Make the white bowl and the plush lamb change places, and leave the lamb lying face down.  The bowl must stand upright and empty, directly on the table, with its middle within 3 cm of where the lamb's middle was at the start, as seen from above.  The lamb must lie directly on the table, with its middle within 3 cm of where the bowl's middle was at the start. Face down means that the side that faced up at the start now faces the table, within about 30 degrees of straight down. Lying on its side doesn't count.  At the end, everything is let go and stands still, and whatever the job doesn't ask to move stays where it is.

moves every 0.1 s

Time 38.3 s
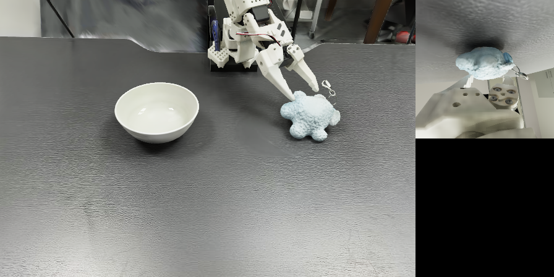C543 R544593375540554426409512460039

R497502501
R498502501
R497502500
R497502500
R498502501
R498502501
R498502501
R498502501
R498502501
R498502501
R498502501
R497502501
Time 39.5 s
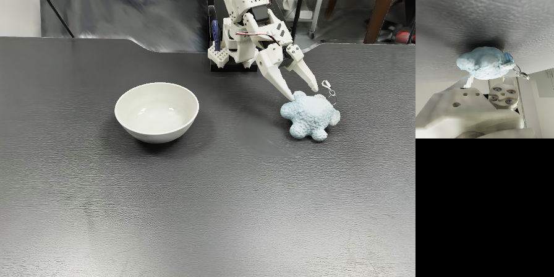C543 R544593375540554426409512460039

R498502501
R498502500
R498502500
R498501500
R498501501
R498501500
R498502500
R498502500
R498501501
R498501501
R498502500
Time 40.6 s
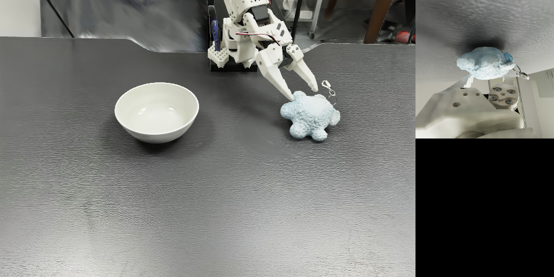C543 R544593375540554426409512460039

R498502500
R498501500
R498502501
R496492503503501502500
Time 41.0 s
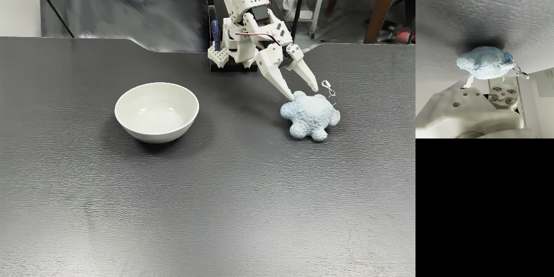C543 R543594376539557428409512460039

R494484507506501504500
R494469506504501503500
R493464506506502504500
R493467507507502504500
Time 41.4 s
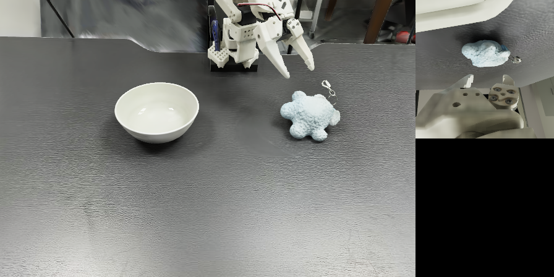C543 R541583380534568435408511462039

R493471507508501505500
R495484504505501504500
R497497500
R498502500
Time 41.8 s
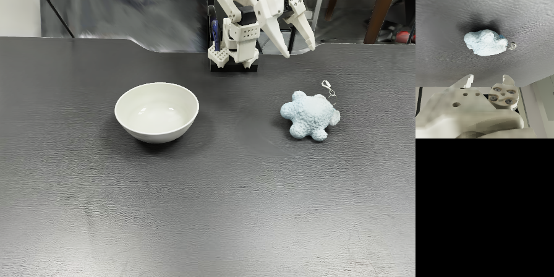C543 R540576381532571437407510463039

R498502501
R498502501
R498502500
R498501500
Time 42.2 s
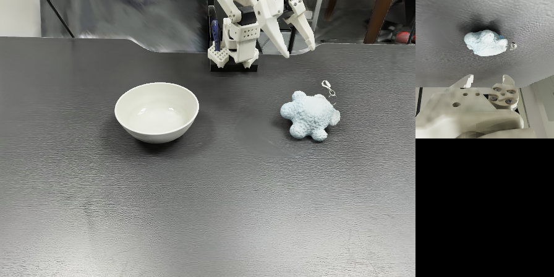C543 R540576381532571437407510464039

R498502500
R498502501
R498503501
R498502500
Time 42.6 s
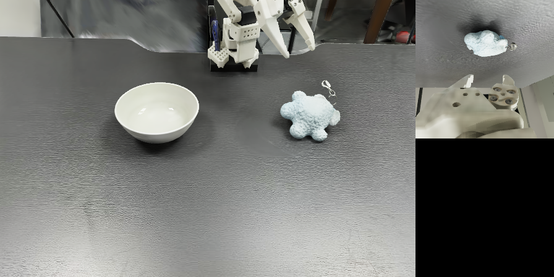C543 R540576381532571438407510464039

R498502500
R498502500
R498501500
R498501500
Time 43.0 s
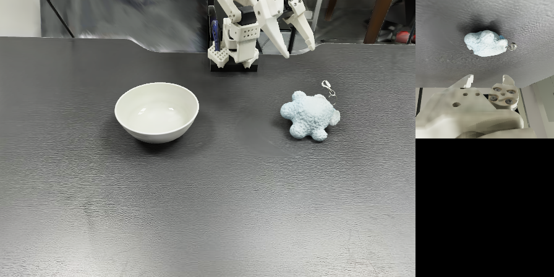C543 R540576381532571438407510464039

R499501500
R498502500
R498502500
R498502500
R498502500
R498502500
R498502500
R498502500
R498501500
R498502500
R498502500
R498501500
R498501500
R498502500
R498502500
R498502500
R498502500
R498502500
R498501500
R498501500
done
